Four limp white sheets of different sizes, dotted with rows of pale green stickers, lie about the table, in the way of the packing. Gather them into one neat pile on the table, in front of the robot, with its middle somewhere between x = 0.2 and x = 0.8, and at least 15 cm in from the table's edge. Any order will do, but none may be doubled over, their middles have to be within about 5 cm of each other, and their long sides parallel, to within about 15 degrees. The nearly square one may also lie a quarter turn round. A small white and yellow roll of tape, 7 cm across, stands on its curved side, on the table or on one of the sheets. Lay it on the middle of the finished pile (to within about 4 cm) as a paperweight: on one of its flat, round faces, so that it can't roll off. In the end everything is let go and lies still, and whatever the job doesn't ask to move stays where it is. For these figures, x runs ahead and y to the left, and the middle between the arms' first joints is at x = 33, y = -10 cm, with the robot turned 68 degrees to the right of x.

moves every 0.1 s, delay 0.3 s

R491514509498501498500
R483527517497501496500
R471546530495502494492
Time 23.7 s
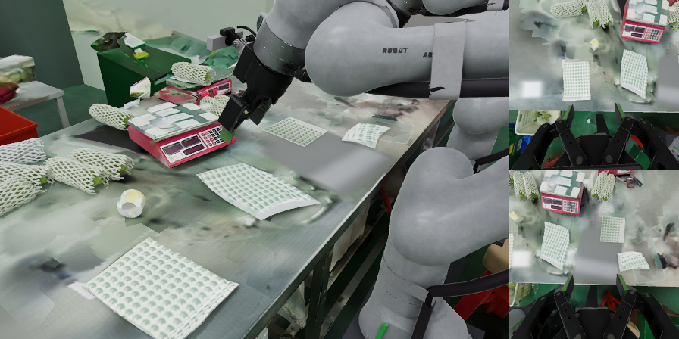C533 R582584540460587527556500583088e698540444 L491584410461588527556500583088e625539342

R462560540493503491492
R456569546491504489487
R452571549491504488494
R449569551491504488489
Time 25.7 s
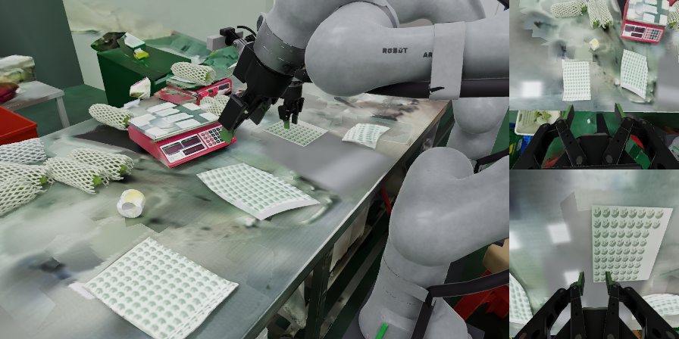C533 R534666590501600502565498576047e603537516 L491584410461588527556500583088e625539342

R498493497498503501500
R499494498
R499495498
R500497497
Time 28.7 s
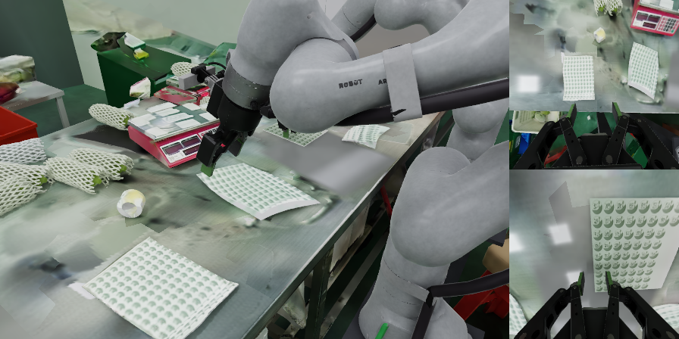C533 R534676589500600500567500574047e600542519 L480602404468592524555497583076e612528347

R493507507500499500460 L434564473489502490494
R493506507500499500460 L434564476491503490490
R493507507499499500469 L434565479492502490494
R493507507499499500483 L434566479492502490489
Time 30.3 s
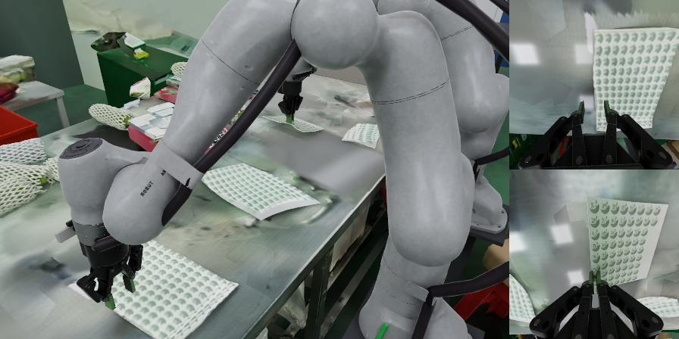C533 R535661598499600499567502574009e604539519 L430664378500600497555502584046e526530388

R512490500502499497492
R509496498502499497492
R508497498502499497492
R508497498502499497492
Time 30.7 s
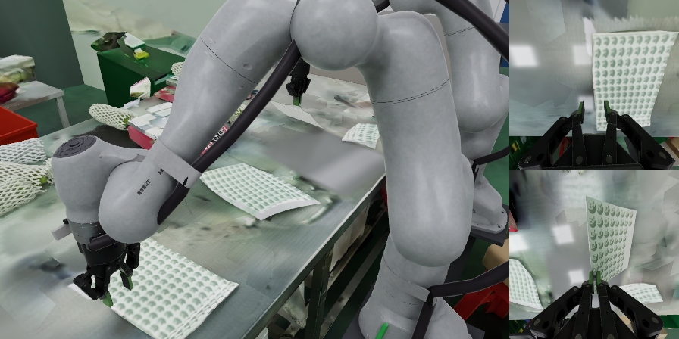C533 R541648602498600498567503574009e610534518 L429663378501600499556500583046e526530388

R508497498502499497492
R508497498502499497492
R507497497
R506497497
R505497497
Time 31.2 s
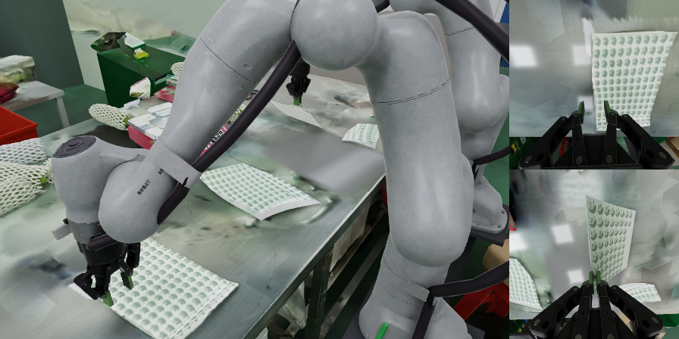C533 R541647603499600499566502575009e610534517 L430663379501600500556500583046e526530388

R503496497
R502497498
hold
hold
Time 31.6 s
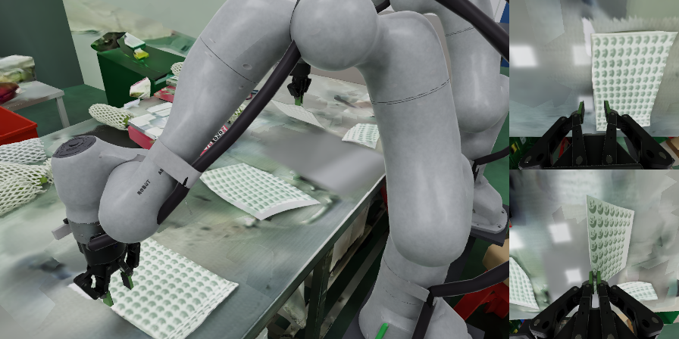C533 R543647602500600500565500576009e610533517 L430663379501600500556500583046e526530388

hold
R498502501
R498501502
R498501502
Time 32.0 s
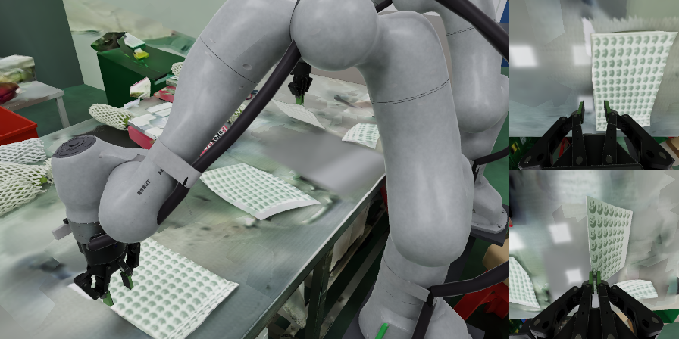C533 R543646602500600500566500575009e611532516 L430663379501600500556500583046e526530388

R499501502
R499501502
R499501502
R499501502
R494499483 L502517498
R489496464 L502533498
R484492442 L501544497
R483488426500498501492 L497550496
R483485418 L494545496
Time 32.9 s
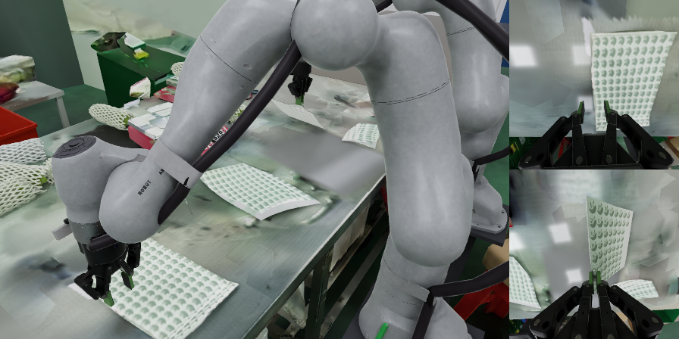C533 R543647600501600500567500575009e611532515 L430664379501600500556499583046e526530388

R485484417 L492537497
R486486418500498501492 L491527498
R485488419 L490520499
R483491421 L489514499499500502460
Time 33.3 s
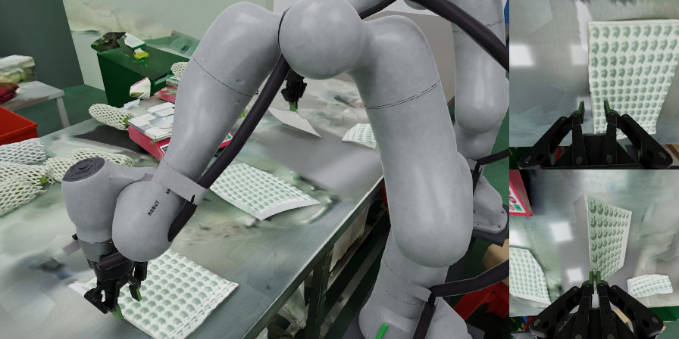C533 R535645581501600500566500575009e612527507 L433674379502600501555498583046e522534388

R480493422500498501492 L488512498499500502460
R479494423 L489511498499501502460
R478495424 L489511498499501502471
R477495425501498501492 L490511499499501501486
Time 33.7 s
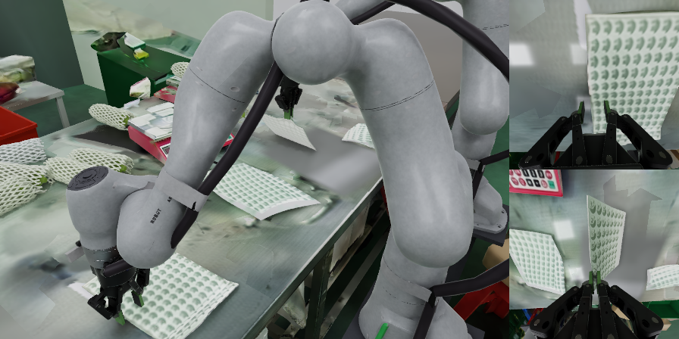C533 R528642556501600499565500576009e616522498 L433677379502600501555498583038e520535389

R476495426 L490511499499501501491
R476494427 L490510499499501501491
R476494427500498501492 L491509499499500501491
R475497429 L496487502
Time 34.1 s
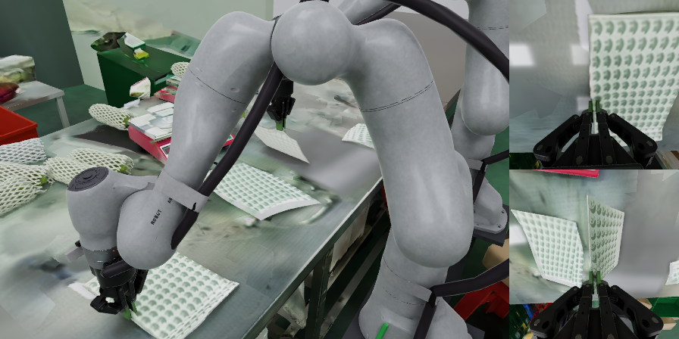C533 R520642531501600500563500578009e617521492 L432678378501600501555499583009e520536389

R472499431 L501464505
R468508439 L509439513
R463517446 L519417519
R460532456 L531403530
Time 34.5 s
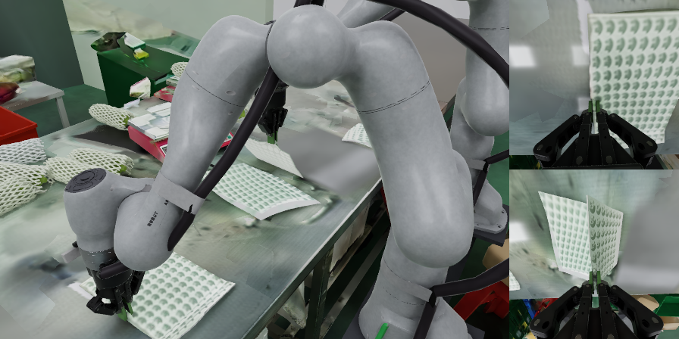C533 R512641507501600500562500579009e615521487 L430678379500600501556500583009e520536389

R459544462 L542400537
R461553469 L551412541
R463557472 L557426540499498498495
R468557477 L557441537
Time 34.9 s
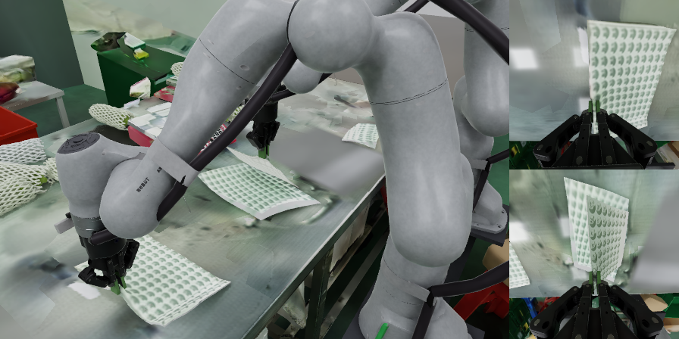C533 R505645489500600501561500579009e610523484 L428660385499600500557500582007e528530388

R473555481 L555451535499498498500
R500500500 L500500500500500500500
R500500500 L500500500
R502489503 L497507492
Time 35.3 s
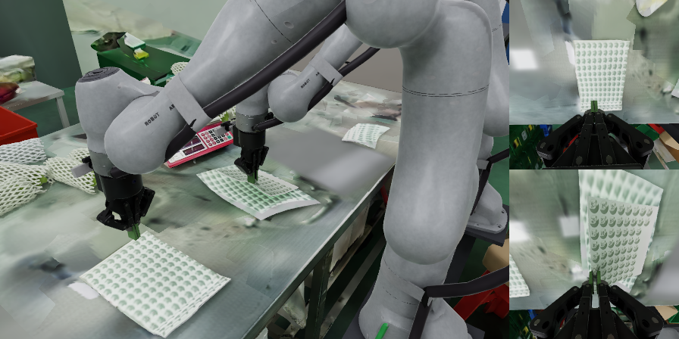C533 R497661480500600500561499579009e598531483 L437638400499600501557499582000e543520384

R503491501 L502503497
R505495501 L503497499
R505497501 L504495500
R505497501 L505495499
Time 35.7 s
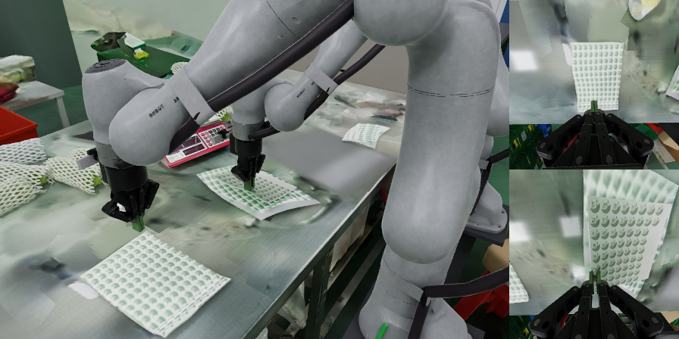C533 R495664479500600500561500579009e595534483 L438637401498600502557500582000e545519383

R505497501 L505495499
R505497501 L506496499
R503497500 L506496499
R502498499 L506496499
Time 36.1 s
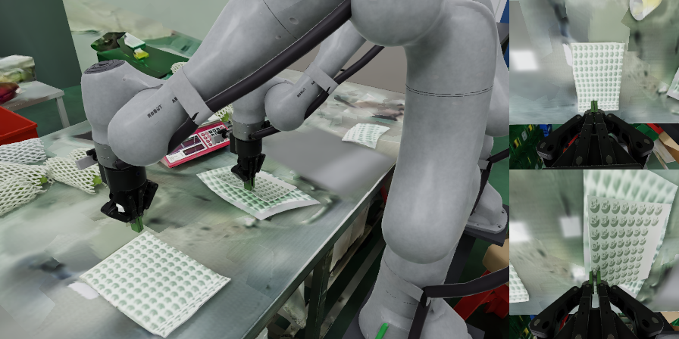C533 R496664479500600500561500579009e595533483 L437638401498600501557500582000e544519384

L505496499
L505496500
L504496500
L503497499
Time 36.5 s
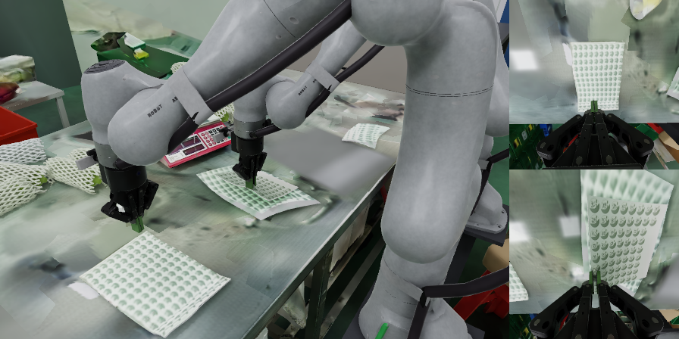C533 R497663480500600500561500579009e596533483 L438637401499600501557500582000e544519384

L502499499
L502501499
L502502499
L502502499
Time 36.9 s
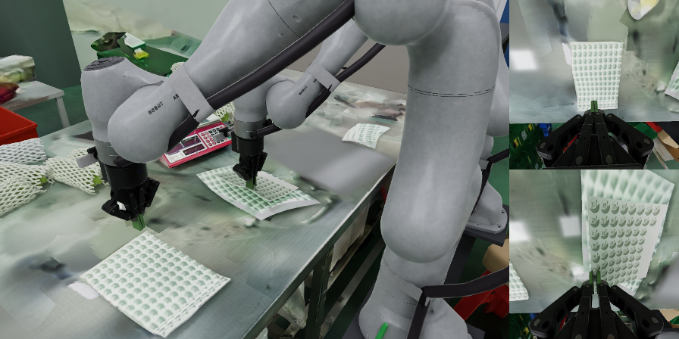C533 R497663480500600500561500579009e596532483 L438636402499600502557499582000e545519383

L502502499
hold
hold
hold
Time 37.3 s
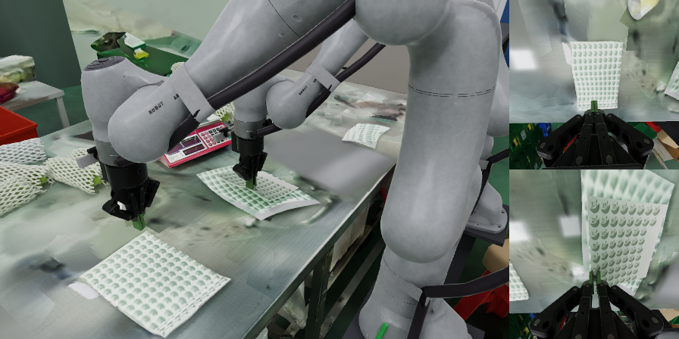C533 R497663480500600500561500579009e596532483 L438636401499600502557499582000e545519383

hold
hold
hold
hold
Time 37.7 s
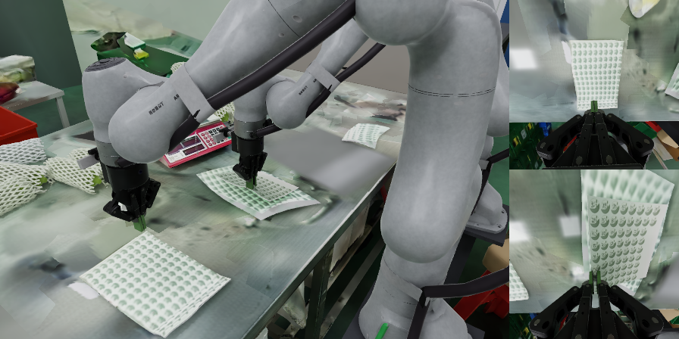C533 R497663480500600500561500579009e596532483 L439637401500600501557499582000e545519383

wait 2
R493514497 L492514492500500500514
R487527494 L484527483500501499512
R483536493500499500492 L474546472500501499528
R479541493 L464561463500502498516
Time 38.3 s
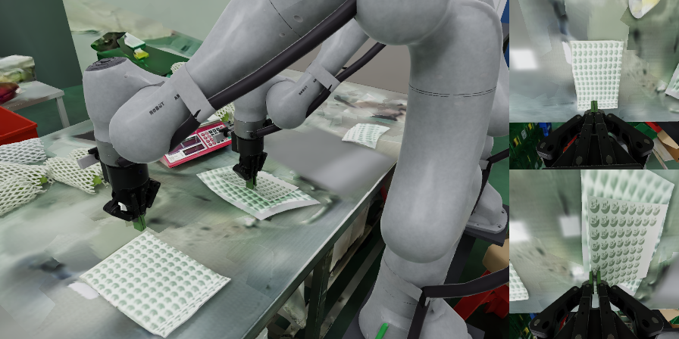C533 R497663480500600500561500579009e595533483 L439637401499600501557500582000e545519383

R481538495 L460567462500503498528
R484532497 L458567465499503498515
R487520500 L462554476500503498517
R490509501502500502492 L467543485501503498506
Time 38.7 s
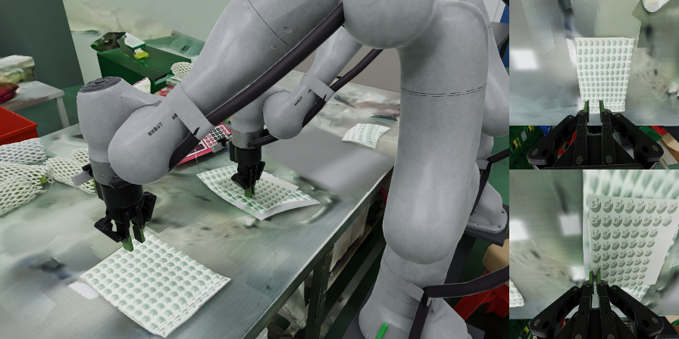C533 R495672478502600499561500579009e591537484 L435645394498600501557500582027e540522385

R491501502503500502522 L475527494502503498505
R493498502503499502522 L481516499502502499500
R494499502503499502522 L485510502503502499500
R495499503503500501513 L488508503503502499500
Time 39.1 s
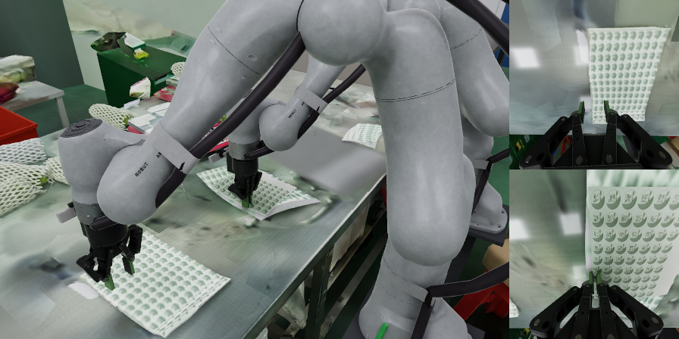C533 R494679477502600498561501579009e586542484 L428660385500600498558502582046e528529389

R496500503503500501500 L490508502503502499500
R497500503 L491509501503501499500
R498501503 L492509500502501499500
R499501502 L494508499
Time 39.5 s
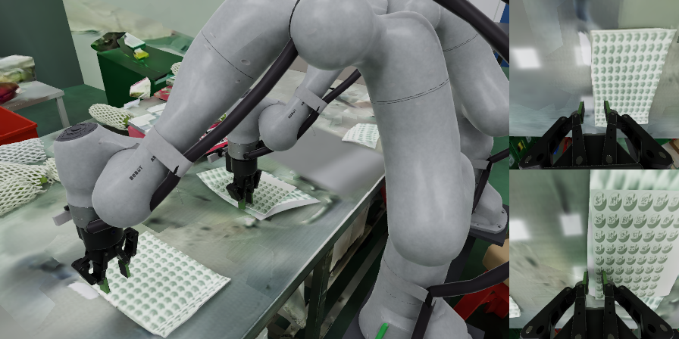C533 R493678477501600498561501579030e586542484 L426660385499600498558502581046e526531389

L496506500
L498502501
hold
R498480497 L502497501
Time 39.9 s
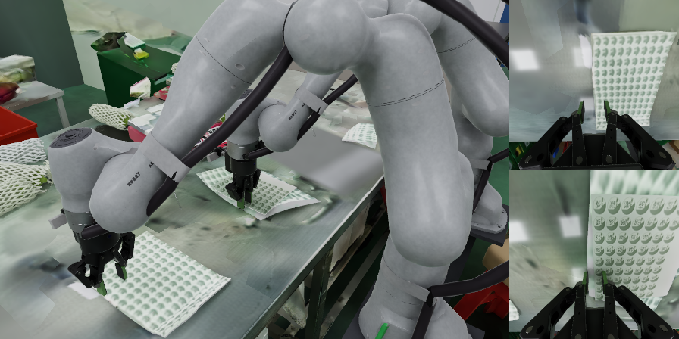C533 R492678477500600500561500579031e586542483 L424663384500600499559501581046e524532389

R496458494 L502497500
R496448493 L503498500
R500444492 L503498500
R505459493 L503498500
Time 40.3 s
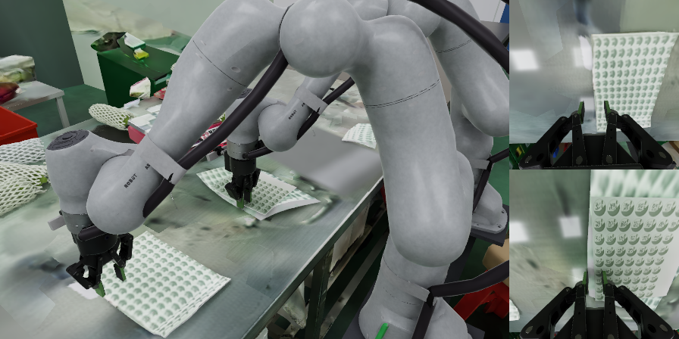C533 R491677478500600501561500579031e587541483 L423663385500600499559500581046e523533390

R509476494 L503498500
R510490495 L503498500
R511498495498500498500 L503498500
R511499495498500498500 L503498500
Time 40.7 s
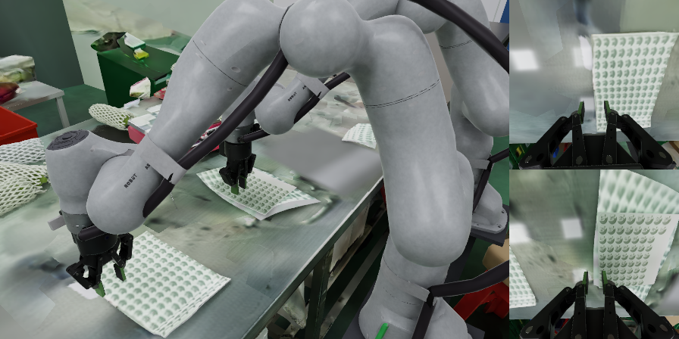C533 R488663477498600502561500579031e590537482 L423663385500600499559500581046e523533390

R510499495 L503498500
R509498495 L503498500
R507496496 L503498500
R505495498 L503499500
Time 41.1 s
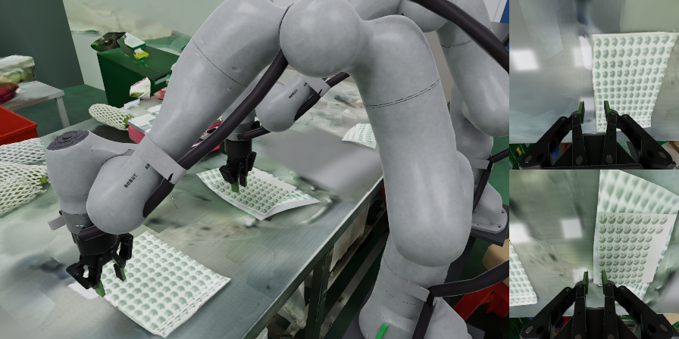C533 R488663477499600502561499579031e591537482 L423663385500600499559500581046e523533390

R504495499 L503499500
R502496500
R501498500
hold
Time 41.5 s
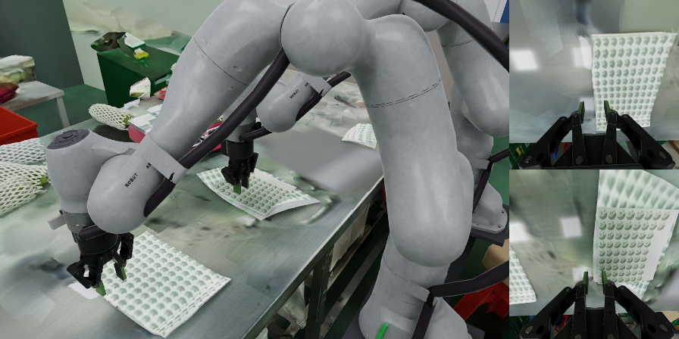C533 R490663475500600501561499579031e592536482 L424663385500600500559500581046e523533390

hold
R499502500
R499502500
R499501500
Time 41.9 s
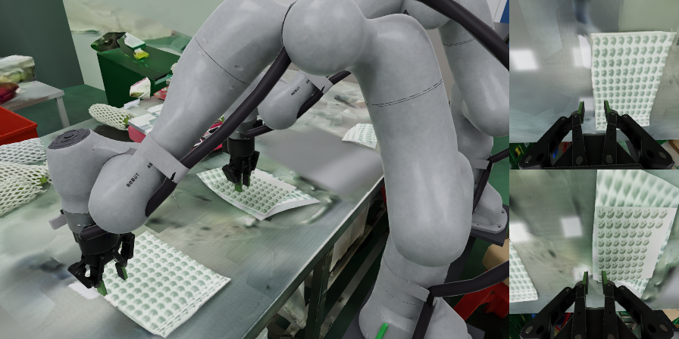C533 R491662475500600500561500579031e593535482 L425663385500600500559500581046e524532389

R498501500
R498501500
R498501500
R498501500
R510501514498499501500 L499517499
R521500527497498501500 L499534498
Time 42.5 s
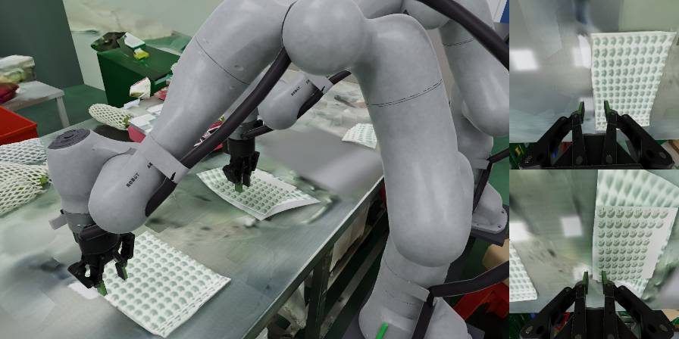C533 R491662475500600500561500579031e593535482 L425663385500600500559500581046e524533389

R539498548494496503500 L499545497
R554494562493495504500 L497552498
R565491570492495505500 L494545498
R571488571492495506500 L492536497
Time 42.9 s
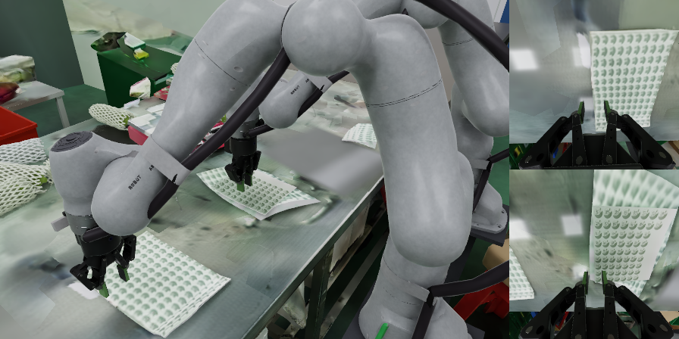C533 R493663479500600497559502580031e594534484 L425665385500600500559500581046e523533390

R571488569493495506500 L491525497
R570488566493495506500 L490518498
R567489564493495506500 L489512499502500500460
R565490564493494506500 L489510499502500500460
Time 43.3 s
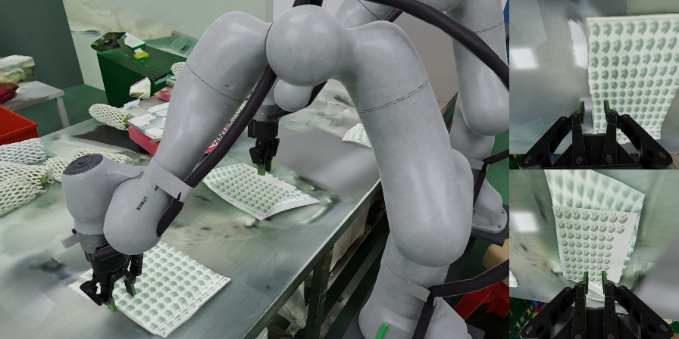C533 R510663502497599487554513583031e604528492 L427677385501600498558501581046e519538392

R564491564493494505500 L489509500502500500460
R563491565492494504500 L490509499502501500471
R562491565492494504500 L492511500502501500487
R561491566492494505500 L492510500501501500491
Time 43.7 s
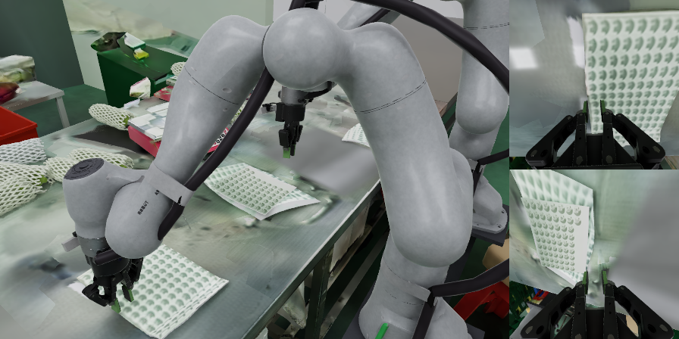C533 R530661524492597478548523584031e616522498 L427678384500600499558501581021e518539392

R559491566492495505500 L493508500500500500491
R556491568491495505500 L494506500500500500491
R554492570491494504500 L499485503
R552496572491494504500 L504464506
